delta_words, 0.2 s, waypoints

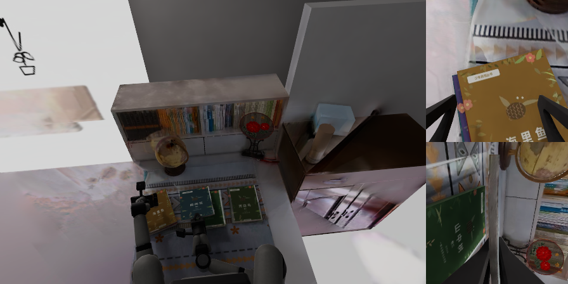R -110 1090 536, -17 31 93, -5 -95 31, 8. L -394 1105 643, -5 75 66, 99 -5 13, 90. Camera 1204, -2 71 70, 100 3 0

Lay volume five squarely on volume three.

R right 31 down 9 away 5 cw 2 close 8 L left 18 down 14 away 11 ccw 7 close 1
